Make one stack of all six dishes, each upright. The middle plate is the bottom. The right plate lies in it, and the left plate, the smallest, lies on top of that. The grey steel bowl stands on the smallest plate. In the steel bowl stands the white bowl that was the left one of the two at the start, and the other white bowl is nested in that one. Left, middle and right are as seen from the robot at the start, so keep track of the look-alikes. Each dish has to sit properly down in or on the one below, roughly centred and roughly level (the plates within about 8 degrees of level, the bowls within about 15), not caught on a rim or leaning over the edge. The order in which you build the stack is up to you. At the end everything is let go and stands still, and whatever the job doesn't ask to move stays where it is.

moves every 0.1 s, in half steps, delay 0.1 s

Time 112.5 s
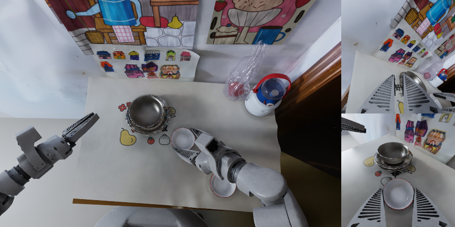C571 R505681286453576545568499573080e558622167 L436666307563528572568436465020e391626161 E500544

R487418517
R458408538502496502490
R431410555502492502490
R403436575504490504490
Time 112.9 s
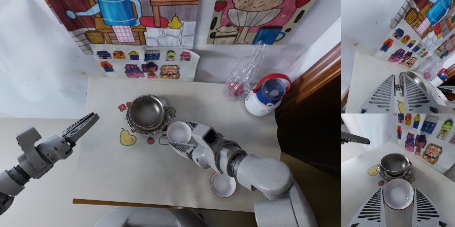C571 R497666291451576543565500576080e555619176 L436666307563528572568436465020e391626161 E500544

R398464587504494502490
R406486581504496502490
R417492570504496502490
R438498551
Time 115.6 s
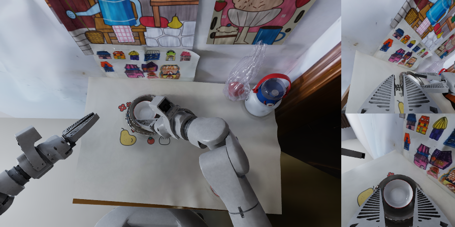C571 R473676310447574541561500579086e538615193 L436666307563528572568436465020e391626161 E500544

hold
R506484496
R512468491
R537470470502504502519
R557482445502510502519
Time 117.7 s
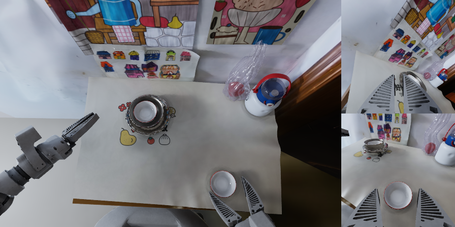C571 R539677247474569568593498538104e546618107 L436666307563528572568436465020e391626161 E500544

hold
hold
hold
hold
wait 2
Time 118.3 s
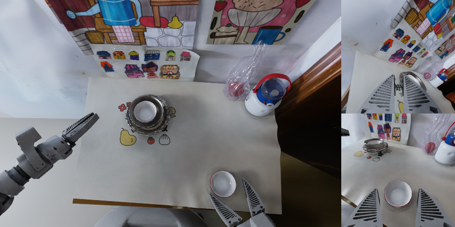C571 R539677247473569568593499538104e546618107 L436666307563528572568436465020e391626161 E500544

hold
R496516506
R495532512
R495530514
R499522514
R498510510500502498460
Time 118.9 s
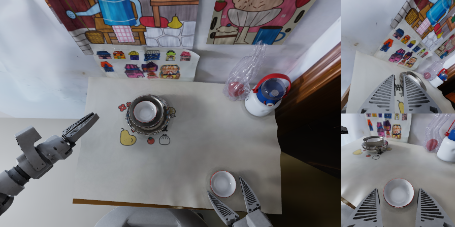C571 R537683249473569567593500538104e545619108 L436666307563528572568436465020e391626161 E500544

R500504506500502498460
R500502504500500498460
R500502502502500498460
R500502502502500498460
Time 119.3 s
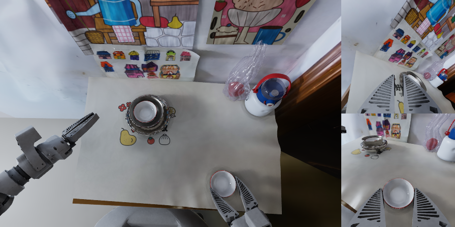C571 R538683249474568568593499537081e545619109 L436666307563528572568436465020e391626161 E500544

R500502500500500500460
hold
hold
R498486502
R496470506
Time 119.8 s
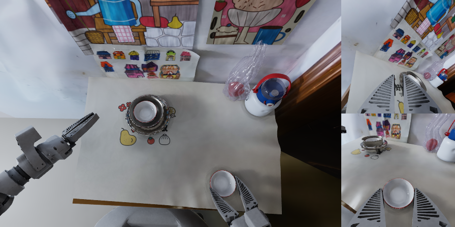C571 R537683249474569568593499537081e545620109 L436666307563528572568436465020e391626161 E500544

R479450525502498500490
R462438540502494502490
R433438563502490502490
R414444582502488502490
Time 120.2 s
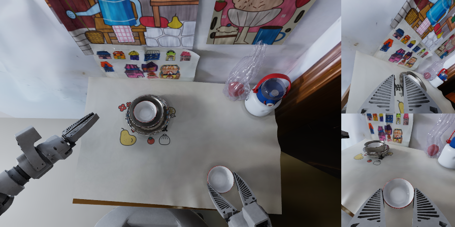C571 R530674255471569566592500540081e547622118 L436666307563528572568436465020e391626161 E500544

R406450598502486500490
R407454604502484500490
R407462608504482500490
R407466610504482500490
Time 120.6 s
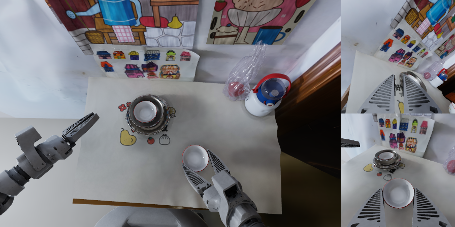C571 R509668273463569562586501551081e548627141 L436666307563528572568436465020e391626161 E500544

R407472610504484500490
R407474612504484500490
R407478610504484500490
R407476610504486502490
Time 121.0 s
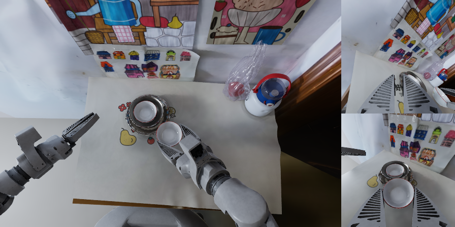C571 R489667292456570556579501561081e544626165 L436666307563528572568436465020e391626161 E500544

R418476596504490502490
R428480581502492502490
R445484561502494502490
R458484548
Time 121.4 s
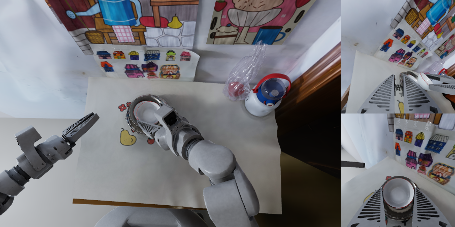C571 R475665307452569554575501566081e537622181 L436666307563528572568436465020e391626161 E500544

R477490525
R490492510
R498496504
R498496504
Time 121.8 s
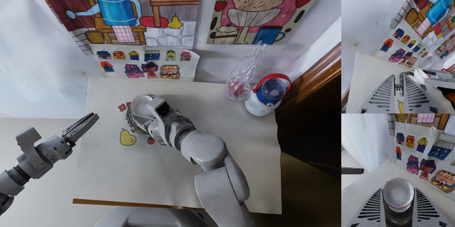C571 R472664310451569554575501566081e535620185 L436666307563528572568436465020e391626161 E500544

R498496504
R498496502
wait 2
R500520502
R500540502502498500490
R500552498
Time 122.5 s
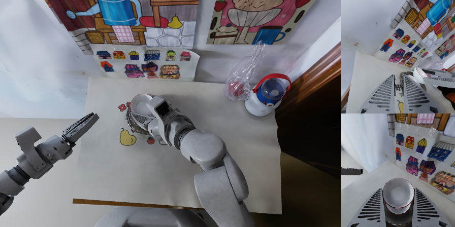C571 R472667311451568555574500567081e535621185 L436666307563528572568436465020e391626161 E500544

R502552496
R502540496
R500530496
R500516496500500500514
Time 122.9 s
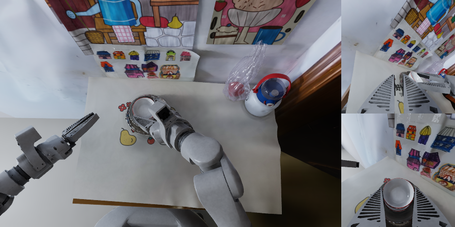C571 R472674311451568555574500567081e534622183 L436666307563528572568436465020e391626161 E500544

R500508496500500500506
R500506496500500500505
R500504498
R500504498
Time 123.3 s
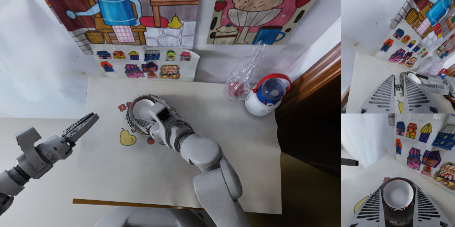C571 R472675311451568555574500567086e534622183 L436666307563528572568436465020e391626161 E500544

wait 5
R506484496
R510468492
R531460471504500504500
R548460452506500508500
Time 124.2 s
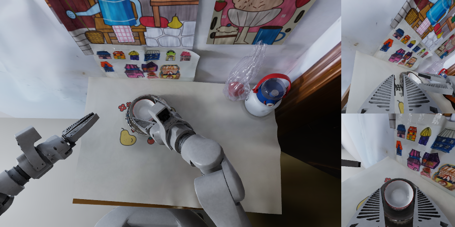C571 R474669309450566556574499567086e537623179 L436666307563528572568436465020e391626161 E500544

R555480433506500510500
R557492429506500510500
R543500440504498506500
R530500453502498504500
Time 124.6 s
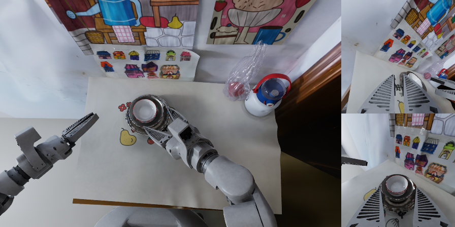C571 R485666297447561560574499567086e545626167 L436666307563528572568436465020e391626161 E500544

R515496475
R504500490
R498496498
R498494500
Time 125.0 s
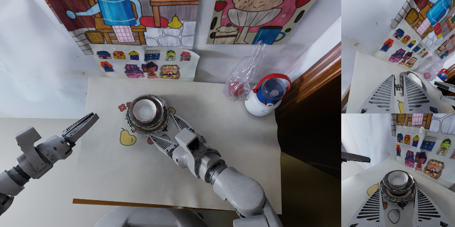C571 R487666294447560560574499567086e547627162 L436666307563528572568436465020e391626161 E500544

R500496500
R500496500
R500496500
hold
hold
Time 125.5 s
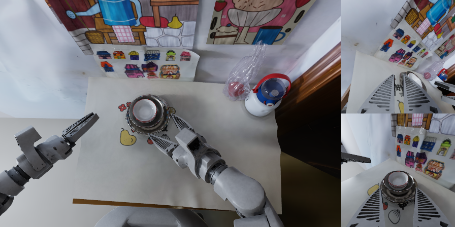C571 R487665294446560560574500567086e547627162 L436666307563528572568436465020e391626161 E500544

hold
hold
hold
hold
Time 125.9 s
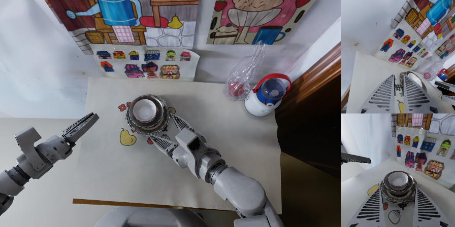C571 R487665294446560560574500567086e547627162 L436666307563528572568436465020e391626161 E500544

hold
hold
hold
hold
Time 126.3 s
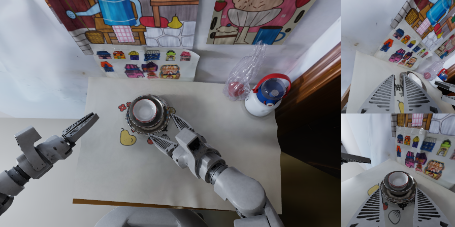C571 R487665294446560560574500567086e547627162 L436666307563528572568436465020e391626161 E500544

hold
hold
hold
hold
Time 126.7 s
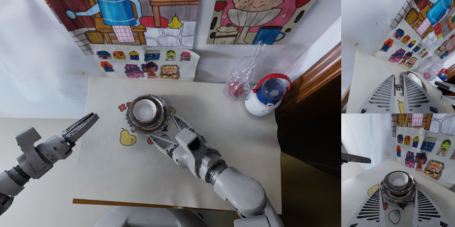C571 R487665294446560560574500567086e547627162 L436666307563528572568436465020e391626161 E500544

done
